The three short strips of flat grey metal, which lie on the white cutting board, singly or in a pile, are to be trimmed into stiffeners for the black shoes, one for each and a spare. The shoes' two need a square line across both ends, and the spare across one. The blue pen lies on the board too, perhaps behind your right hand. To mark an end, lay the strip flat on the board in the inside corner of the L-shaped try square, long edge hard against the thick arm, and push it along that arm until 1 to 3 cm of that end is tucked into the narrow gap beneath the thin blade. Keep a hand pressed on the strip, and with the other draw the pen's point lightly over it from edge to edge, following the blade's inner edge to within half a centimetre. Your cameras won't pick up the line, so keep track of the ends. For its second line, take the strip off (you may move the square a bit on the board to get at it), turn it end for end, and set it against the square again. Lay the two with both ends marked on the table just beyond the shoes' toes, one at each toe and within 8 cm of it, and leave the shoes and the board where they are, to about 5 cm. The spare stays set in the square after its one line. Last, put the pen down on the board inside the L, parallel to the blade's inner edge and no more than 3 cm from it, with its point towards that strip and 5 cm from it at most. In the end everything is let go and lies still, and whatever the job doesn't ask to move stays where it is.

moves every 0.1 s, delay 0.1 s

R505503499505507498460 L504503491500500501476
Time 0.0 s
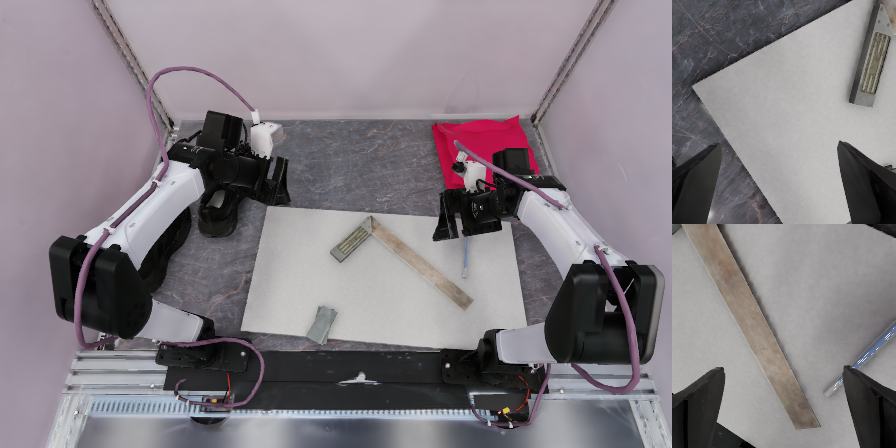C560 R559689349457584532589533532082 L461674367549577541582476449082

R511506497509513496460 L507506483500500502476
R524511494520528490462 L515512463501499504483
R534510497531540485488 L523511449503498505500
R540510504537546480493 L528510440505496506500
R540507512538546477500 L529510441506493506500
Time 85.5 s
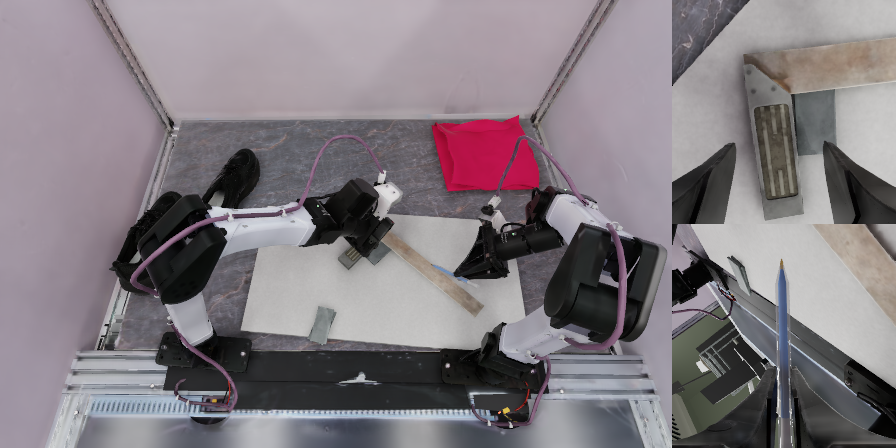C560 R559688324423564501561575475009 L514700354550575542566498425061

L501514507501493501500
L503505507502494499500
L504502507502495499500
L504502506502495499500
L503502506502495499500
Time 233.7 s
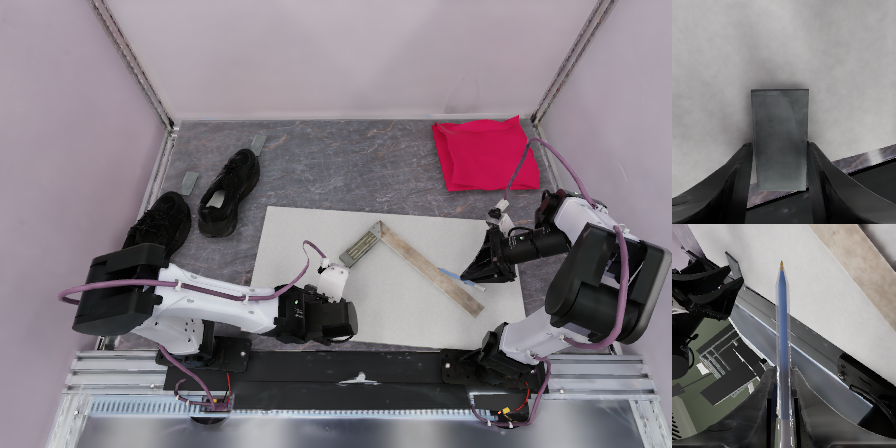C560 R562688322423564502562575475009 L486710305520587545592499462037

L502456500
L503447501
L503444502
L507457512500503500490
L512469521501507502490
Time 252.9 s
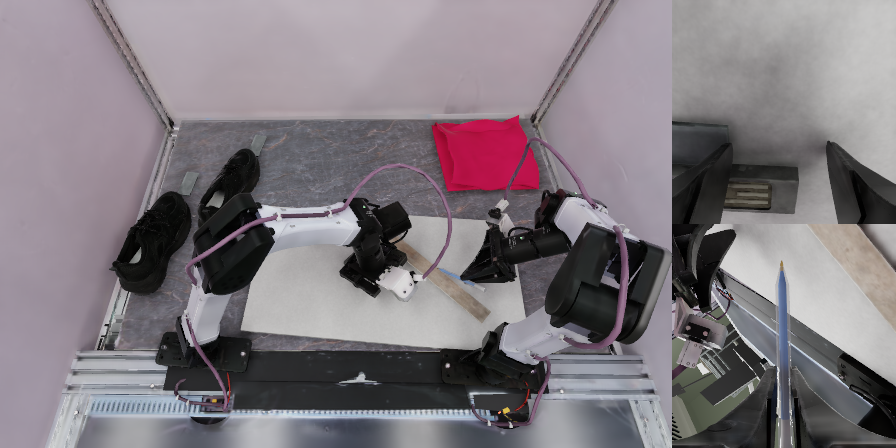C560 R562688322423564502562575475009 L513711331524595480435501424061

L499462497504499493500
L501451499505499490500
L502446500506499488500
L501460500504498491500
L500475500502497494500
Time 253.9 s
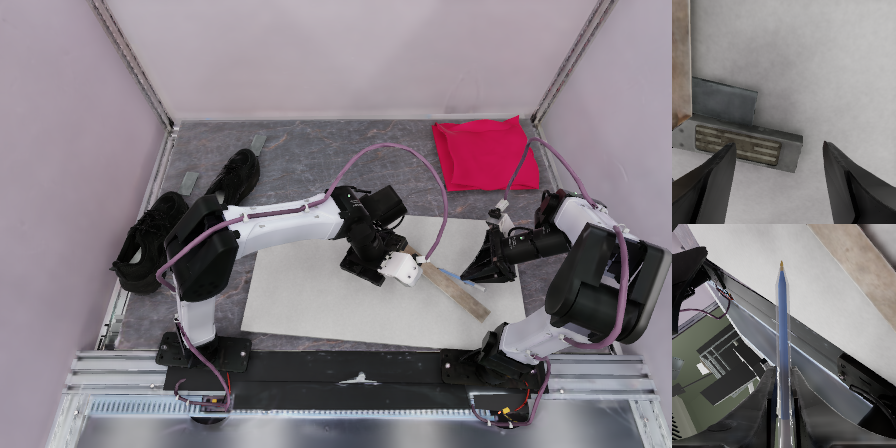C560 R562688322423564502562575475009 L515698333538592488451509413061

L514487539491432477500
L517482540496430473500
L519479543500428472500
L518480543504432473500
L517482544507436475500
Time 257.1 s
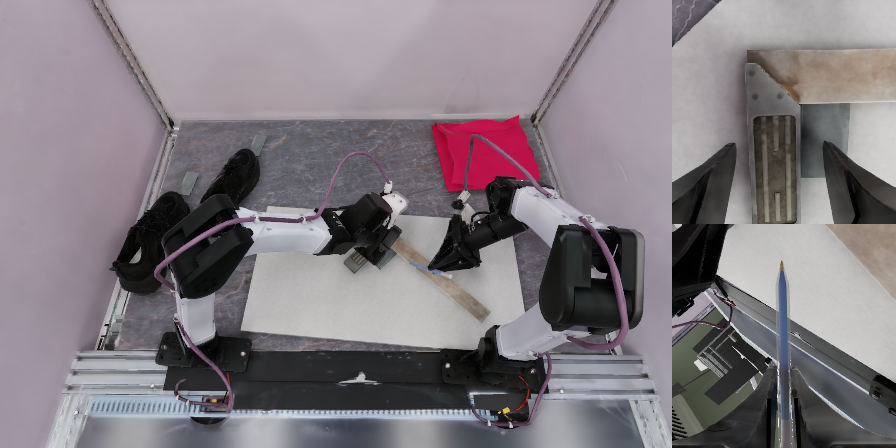C560 R543689330429570492568567470009 L518707352546577545571499430061

R471500534497508498493 L496511498498499504500
R484500526499507498493 L497509498498500503500
R492500519501505499493 L497507498
R498499514503503499493 L497505498
R499500512503502499493 L497505498
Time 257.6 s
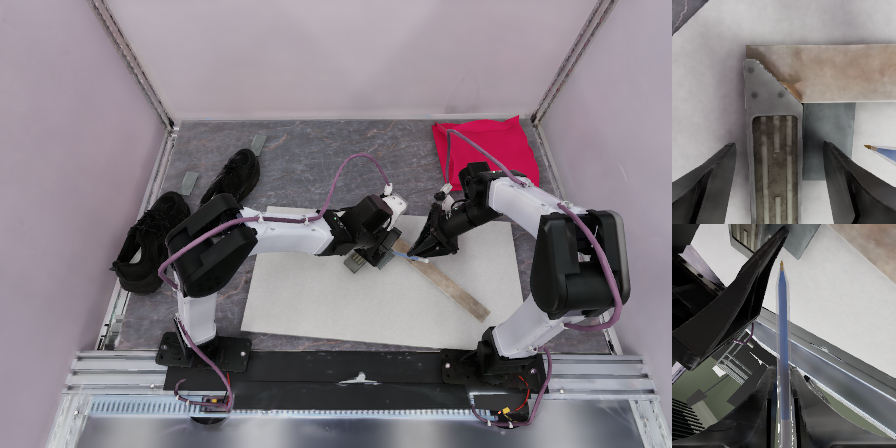C560 R536689336429570492567564462009 L518709352545578544571499430061

R499500511504501499493 L497505498
R500500511504501499493 L497505498
R500500509504500499493 L497505498
R500500506 L498505498
R500501503 L498505498
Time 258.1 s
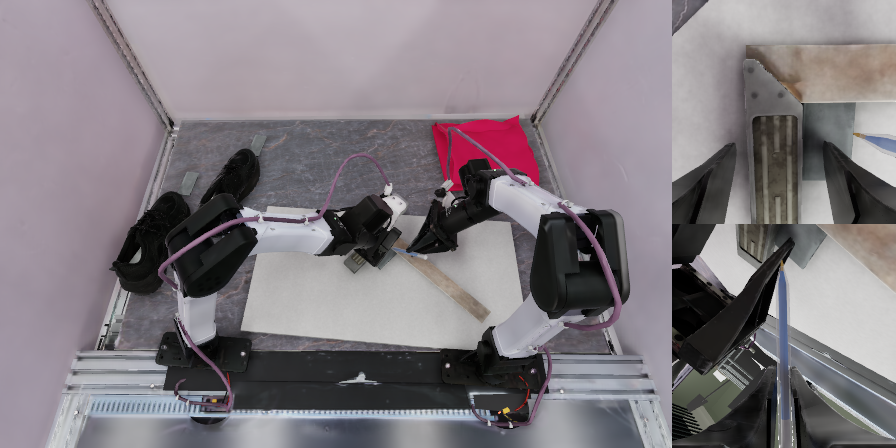C560 R536689338429571494567564463009 L518709352545578544571499430061

L498505498
L498505498
L498504498
L498504498
L498504498
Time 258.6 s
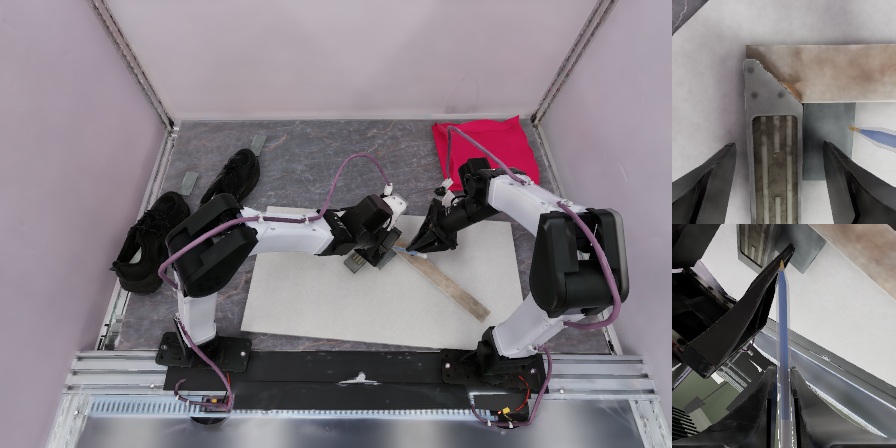C560 R536690339430571495567564463009 L518709352544578544571499430061

L498504498
L498504499
R498502500 L498504498500500501479
R497504501 L498504498500500501479
R494508503 L496504500500500502485
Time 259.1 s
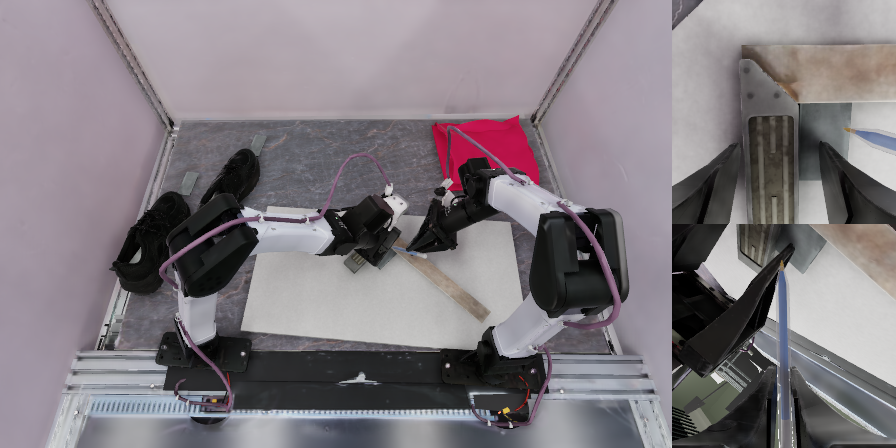C560 R535690339430571495568564464009 L518709352545578544572499430049

R493512505 L496504499
R494513506 L497504499
R496513505 L497504498
R498511504 L497504498
R499510503 L497504498
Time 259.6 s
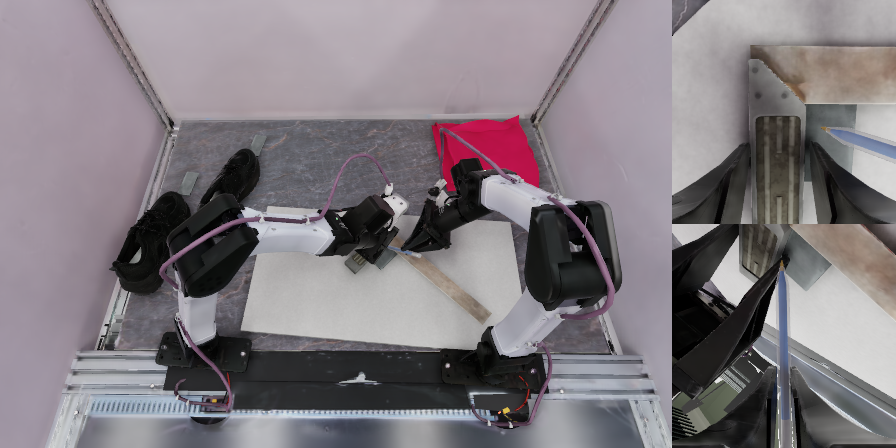C560 R533693341430571494568564464009 L518709352544578545572499431042

R499508501 L497504498
R500506499 L497504498
R500505498 L497504498
R500504497 L497504498
R501504497 L497504498
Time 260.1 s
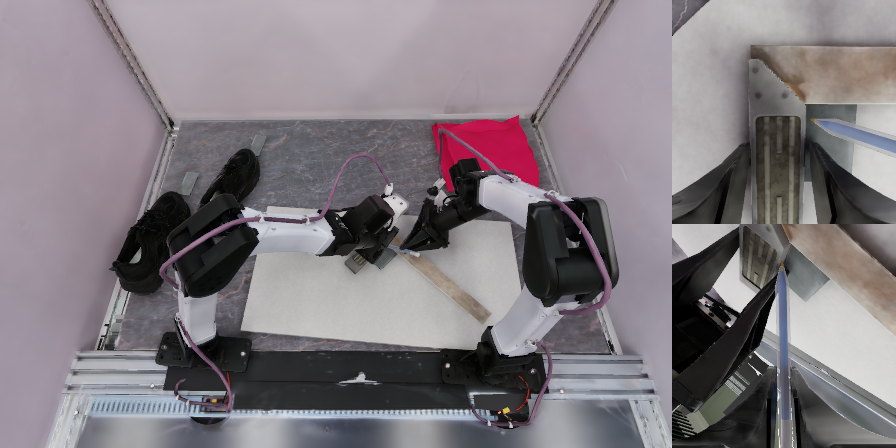C560 R533694342430571495568565465009 L518709352544578545572499431042

R501504496 L497504498
R501504496 L497504498
R501504496 L497504498
R501503497 L497504498
R500501498 L497504498
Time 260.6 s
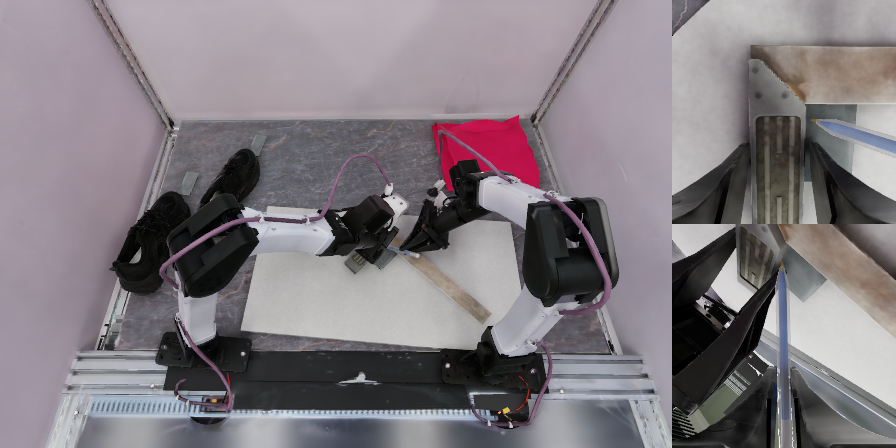C560 R533695341430571495568564464009 L518709352544578545572499431042

L497504498
L497504498
L497504498
L497504498
R500500501 L497504499
L498503499
R501500503502501500493 L498503499500500501500
R501501504 L499503499
R501502504503501499493 L499503499
R501502505503500499493 L499503499
R501502505504500498493 L499503499
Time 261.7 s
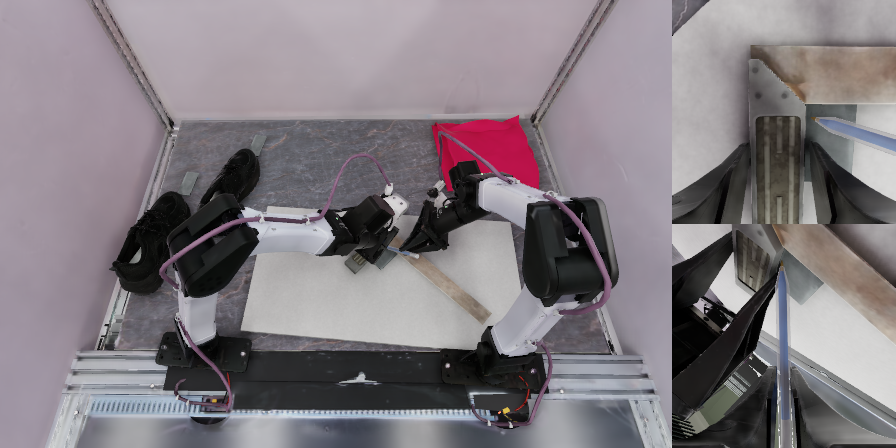C560 R533696342430571496568564464009 L518709352544578545572499431042

R500502505504499498493 L499503499
R500502504504499498493 L499503499
R499502503503499498493 L499503499
R499502503503499498493 L499503499
R499502503503499497493 L499503499
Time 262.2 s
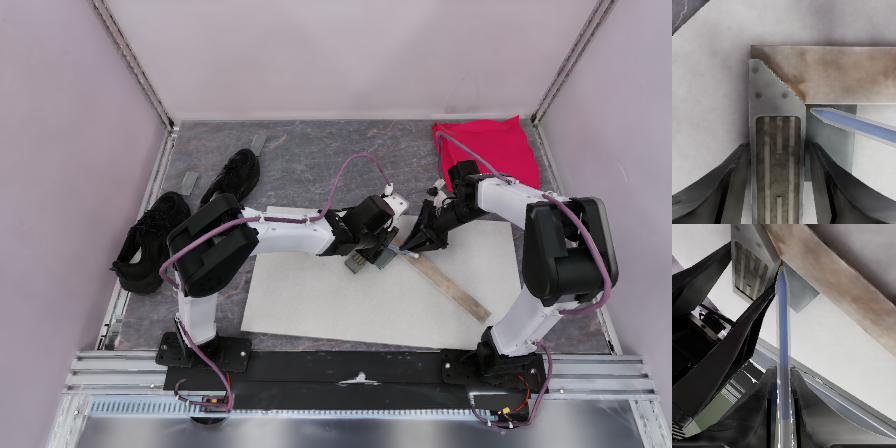C560 R533697343432573498569564466009 L518709352544578545572499431042

R500502503503499497493 L499503499
R500502503503499497493 L499503499
R501503504503499497493 L499503499
R502503504503500497493 L499503499
R503503503502500497493 L499503499
R504502503502500497493 L499503499
R505502501501501497493 L499503499
R506502500500501497493 L499503499
R508502499498502497493 L499503499
R509501498497502497493 L499503499
R510501497496503497493 L499503499
R511500495495503497493 L499503499
R512500495494504497493 L499503499
R514500493493504497493 L499503499
R514500492492504497493 L499503499
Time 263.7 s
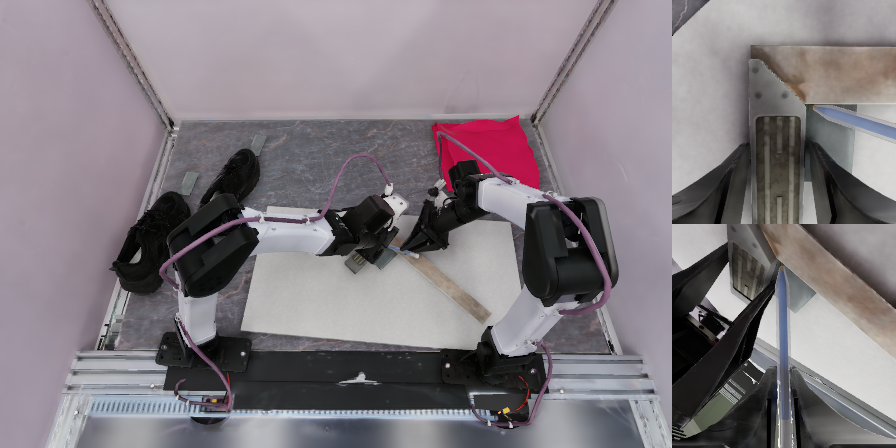C560 R534697343432573497569563465009 L518709352544578545572499431042

R514500492492504496493 L499503499
R514500492492504496493 L499503499
R514499492492504496493 L499503499
R514499491491504496493 L499503499
R514499491491504496493 L499503499
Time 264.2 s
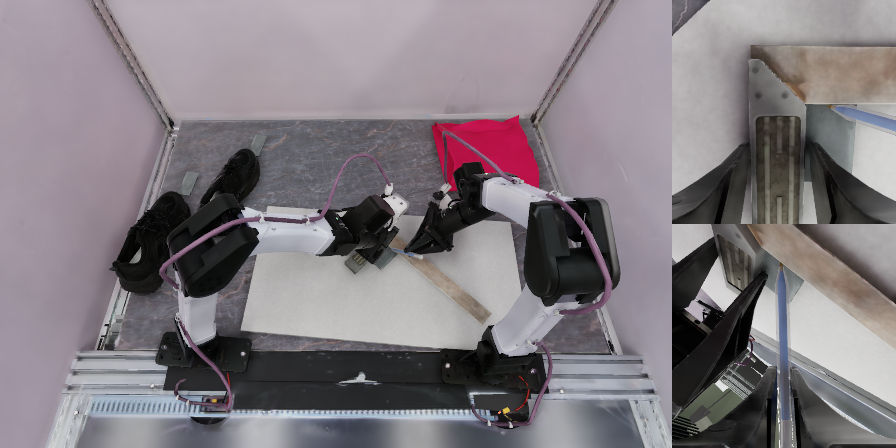C560 R536697341432573495568561459009 L518709352544578545572499431042

R513499491491504496493 L499503499
R513499491492504496493 L499503499
R511499491492503496493 L500498501500500500500
R510500491493503496493 L501493502501500499500
R509500493494502496493 L502489503502500498500
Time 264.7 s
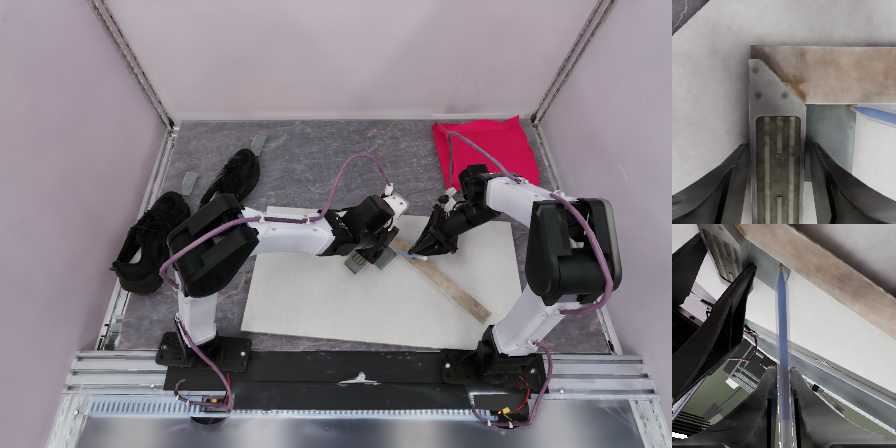C560 R538696339432573493567558454009 L518709352544578545572499431042

R509500493495502496493 L504485504502500497500
R508500493495502496493 L503485504502500497500
R508500493495502496493 L504485504502500497500
R507500494496501497493 L504485504502501496500
R505500495497501497493 L504485504502501496500
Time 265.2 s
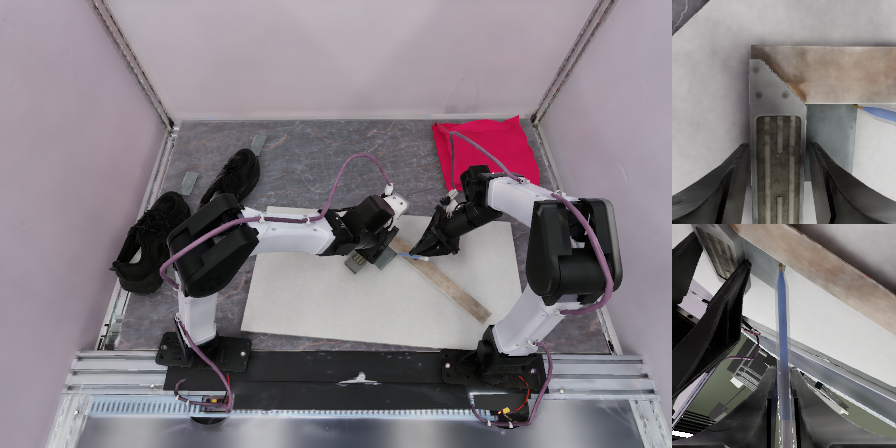C560 R539696338433573491567556451009 L518709352544578545572499431041

R504500497498500498493 L504485504502501496500
R500498502 L504485503502501496500
R499498503 L505485503502501497500
R499498504 L505485503502501497500
R498498504 L505486503502501497500
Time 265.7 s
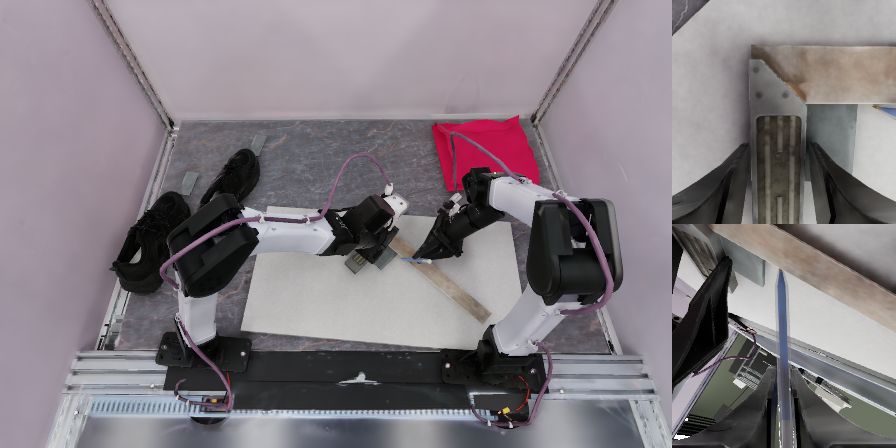C560 R540697337435575489569551448009 L518709352543578545572500431041

R498498504 L505486503502500496500
R498498504 L506486503503500496500
R498498504 L507487504503500495500
R499498504 L507489504503500496500
R499498504 L506493505502500497500
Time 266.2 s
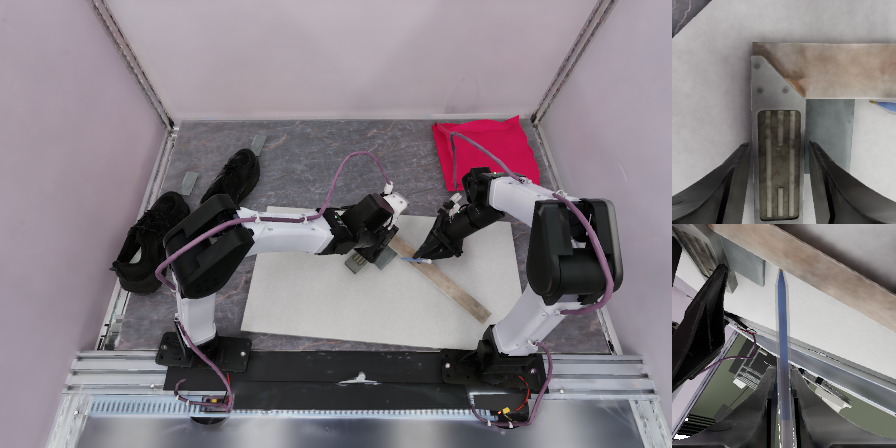C560 R540697337435575489569551448009 L518707352544578545572499430040

R499498503 L505496504502500498500
R499498503 L505497504
R499498503 L505497503
R499498503 L504498503
R499498502 L503499502
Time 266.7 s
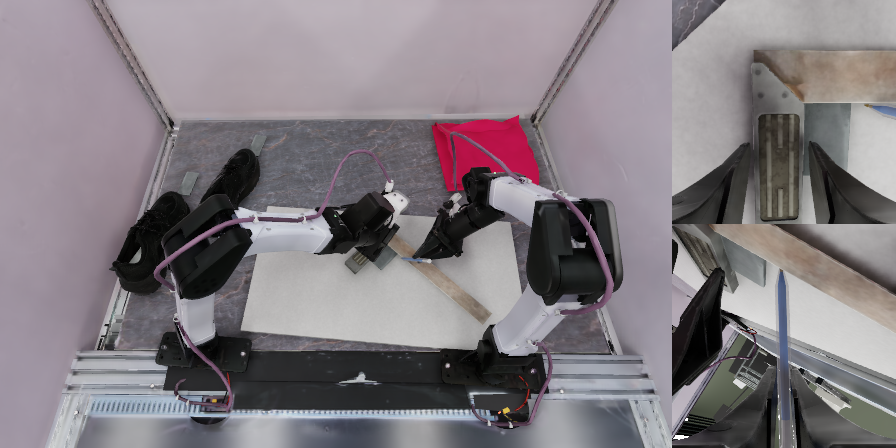C560 R540696337435575489569552449009 L519705353546576546572499430040

R499499501
L498504499
L497505499
L497504498
L497504498
L497504498
